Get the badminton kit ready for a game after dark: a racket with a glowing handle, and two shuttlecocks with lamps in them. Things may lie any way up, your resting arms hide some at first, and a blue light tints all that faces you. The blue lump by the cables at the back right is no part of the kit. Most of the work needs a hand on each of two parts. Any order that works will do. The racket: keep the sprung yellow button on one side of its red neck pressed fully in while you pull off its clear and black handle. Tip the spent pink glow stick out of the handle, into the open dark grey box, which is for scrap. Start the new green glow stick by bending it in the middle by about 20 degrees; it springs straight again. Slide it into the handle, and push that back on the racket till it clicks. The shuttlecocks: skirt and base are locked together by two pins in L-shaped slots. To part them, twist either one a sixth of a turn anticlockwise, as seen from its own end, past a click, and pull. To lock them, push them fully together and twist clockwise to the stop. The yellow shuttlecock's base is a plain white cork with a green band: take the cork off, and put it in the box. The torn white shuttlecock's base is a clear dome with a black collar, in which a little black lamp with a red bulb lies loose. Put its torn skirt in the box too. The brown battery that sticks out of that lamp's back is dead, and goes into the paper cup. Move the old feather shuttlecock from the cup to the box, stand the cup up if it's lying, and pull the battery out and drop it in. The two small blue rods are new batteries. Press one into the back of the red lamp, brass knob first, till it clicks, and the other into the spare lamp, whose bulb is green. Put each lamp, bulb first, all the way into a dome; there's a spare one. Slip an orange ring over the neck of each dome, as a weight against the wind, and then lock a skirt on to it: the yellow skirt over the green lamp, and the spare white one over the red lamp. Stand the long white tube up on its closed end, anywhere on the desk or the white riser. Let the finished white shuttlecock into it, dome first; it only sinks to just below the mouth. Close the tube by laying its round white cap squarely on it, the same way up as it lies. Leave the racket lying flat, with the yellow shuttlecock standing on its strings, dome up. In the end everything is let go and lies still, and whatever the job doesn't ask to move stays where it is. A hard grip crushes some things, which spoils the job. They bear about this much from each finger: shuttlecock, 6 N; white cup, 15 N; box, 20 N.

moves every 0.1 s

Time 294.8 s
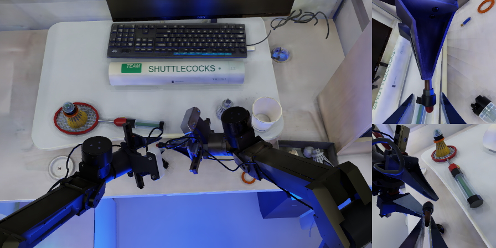C564 R486698329406533512524533591007 L481702331575537555515571431026

L501500499500499500468
L500500499500500500482
L500500500500500500486
L500500500500500500486
L500500499500500500486
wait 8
R504499499
R507498498
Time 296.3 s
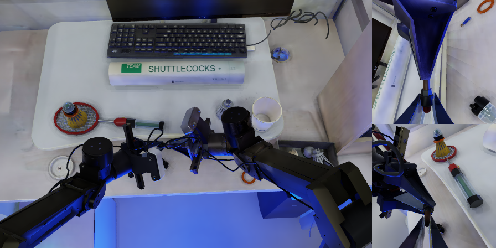C564 R486698328406533513524533591007 L481702331575537555515571431015

R510497498
R511496497 L498500502
R513496498 L498501503
R513496498 L498501502
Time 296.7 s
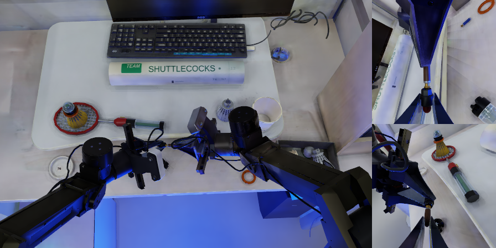C564 R489697328406533513524534591007 L481702331575536555515572432015

R512497497 L499501500
R512496498
R511497498
R510497498
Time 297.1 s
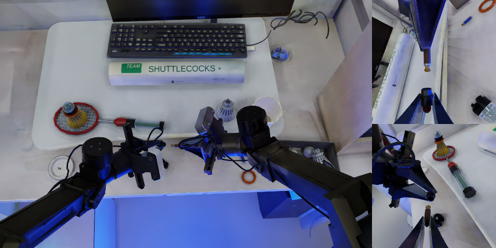C564 R494695327406533512524534591007 L481702331575537556516572432015

R506499499
R503499500
hold
hold
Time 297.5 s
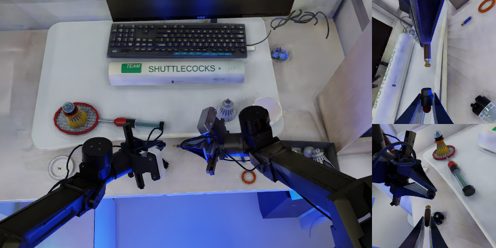C564 R495695327406533512524534591007 L481702331575537555516571432015

hold
hold
hold
hold
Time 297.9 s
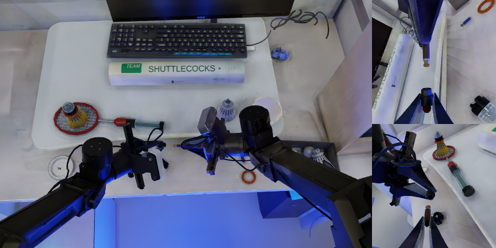C564 R495695327406533512523534591007 L481702331575537555515571432015

hold
R507498499499501499494 L498501501
R513496498 L495502502
R527493505499503490494 L493503502
R538491511499505482494 L493504501
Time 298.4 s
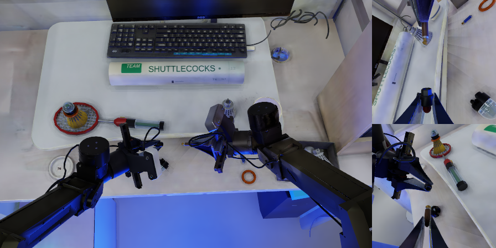C564 R502692328409539514528532590007 L479702331575537555516571431015

R553489519499510470494 L496503500
R562491523498512462494
R569492524496514458494
R571493522495514458494
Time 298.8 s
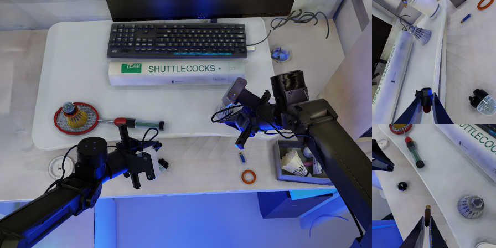C564 R524684340438573528553512584007 L478703331575537555516571431015

R571494522494514458494
R570492521495513459494
R554501515496510468494
R539511509496507477494
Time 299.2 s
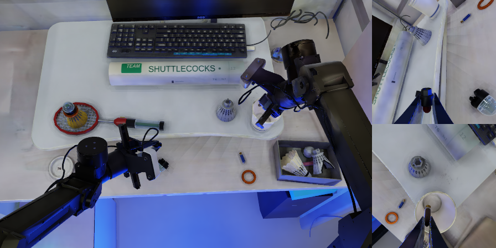C564 R546681349480592533564487575007 L478703331575537555516571431015

R520522504497504487494
R509527502499502494494
R504523502
R502514504
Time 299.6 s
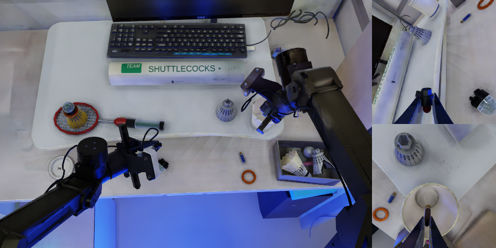C564 R549691349488595530565485575007 L478703331575537555516571431015

R502505504
R502501503
R502499502
R502499501
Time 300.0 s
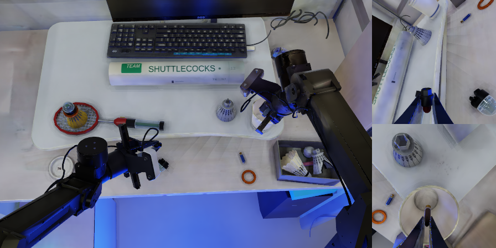C564 R549692349487594531565484575007 L478703331575537555516571431015

R502499501
R502499501
R502499501
R502499501
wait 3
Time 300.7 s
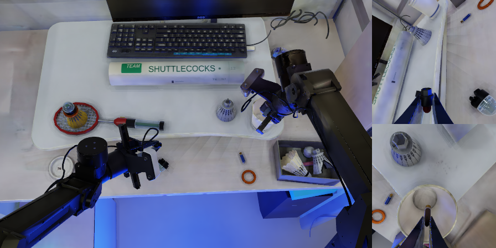C564 R549691349488594531565483574007 L478703331575537555516571431015

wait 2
R500500501500500500514
R500500501500500500512
R500500500500500500508
hold
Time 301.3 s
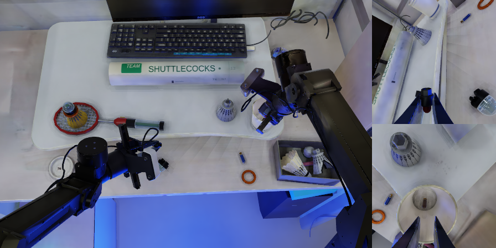C564 R549691350488594531565483574018 L478703331575537555516571431015

hold
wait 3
R500494500
R500488500
R499478498500501500500
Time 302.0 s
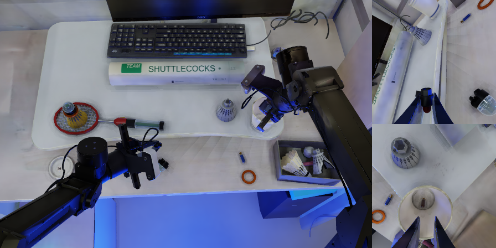C564 R549688350488594533565482574018 L478703331575537555516571431015

R499472494499503501500
R492493479503517505500
R484518464507530510500
R478536460511537513507
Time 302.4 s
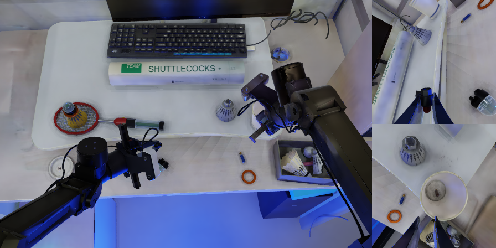C564 R546688339491591540581484557019 L478703331575537555516571431015

R479542466514541514507
R482547470514540514500
R483549473513538513500
R487543479512533511500
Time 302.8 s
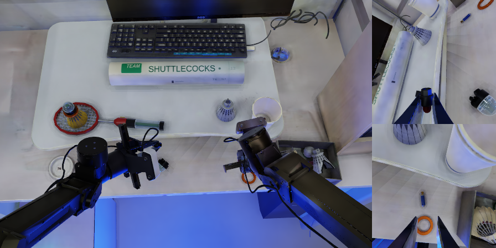C564 R539708324500584554599491515024 L478703331575537555516571431015

R490537483511528510500
R494524490508521507500
R497516494505514505500
R500507499504508502500
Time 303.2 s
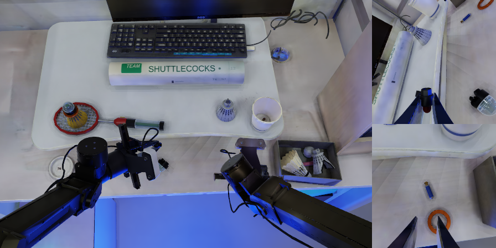C564 R536717320505580560600499492024 L478703331575537555516571431015

R502504500502504500500
R502502501
R502502501
R503502500
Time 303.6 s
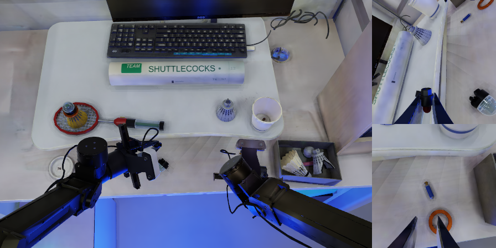C564 R536717320506579561600500491024 L478703331575537555516571431015

R503502500
R503501500
R503501500
R503502500
R503502500
R503501500
R503501501
R503501500
R503501500
R503501501
R503505504
R503510507
R504518513
R505524517500502499500
